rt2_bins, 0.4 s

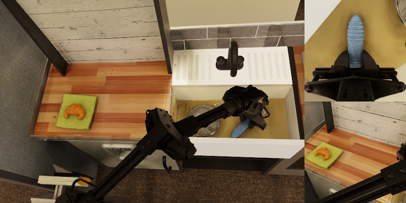R 287 -374 -80, 1 -6 -100, 70 71 -4, 20. Camera -2 -251 700, 40 18 -90, 7 -98 -17

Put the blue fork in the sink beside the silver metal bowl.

0 128 128 128 125 127 126 53
